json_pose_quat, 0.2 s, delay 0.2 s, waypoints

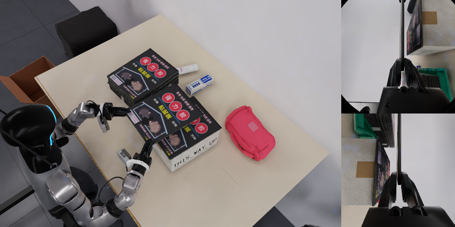R 323 -128 195, 80 59 -1, 1 0 100, 7. L 324 31 195, 79 -61 -1, 0 1 -100, 7. Camera 90 -581 1151, 32 45 -84, 82 -58 0
{"right": {"position": [0.323, -0.128, 0.195], "rotation": [0.316, 0.321, 0.634, 0.629], "gripper": 0.007}, "left": {"position": [0.324, 0.031, 0.195], "rotation": [0.312, -0.312, 0.637, -0.632], "gripper": 0.007}}

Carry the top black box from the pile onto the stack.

{"right": {"position": [0.330, -0.057, 0.206], "rotation": [0.305, 0.306, 0.641, 0.635], "gripper": 0.000}, "left": {"position": [0.325, 0.101, 0.205], "rotation": [0.326, -0.329, 0.628, -0.625], "gripper": 0.000}}
